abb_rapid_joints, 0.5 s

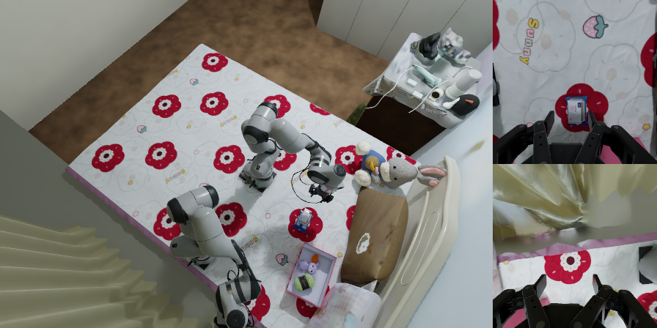R joints -49 -36 30 -153 21 119 64, 348 -410 275, 0 -1 -100, -99 13 0, 82. L joints 6 -24 3 -157 -10 130 -80, 365 333 208, 0 -14 -99, 100 7 -1, 62. Camera 296 -279 1729, -24 32 -91, 80 60 0
T_ROB_R: MoveAbsJ [-49.0,-36.3,30.5,-152.7,20.8,118.9,63.7], vmax, fine, tool0;
T_ROB_R: g_MoveTo 81.9;
T_ROB_L: MoveAbsJ [5.6,-24.3,3.2,-156.6,-9.6,130.3,-79.6], vmax, fine, tool0;
T_ROB_L: g_MoveTo 62.2;

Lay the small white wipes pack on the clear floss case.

T_ROB_L: MoveAbsJ [5.6,-24.4,3.1,-156.7,-9.6,130.4,-79.6], vmax, fine, tool0;
T_ROB_L: g_MoveTo 62.1;
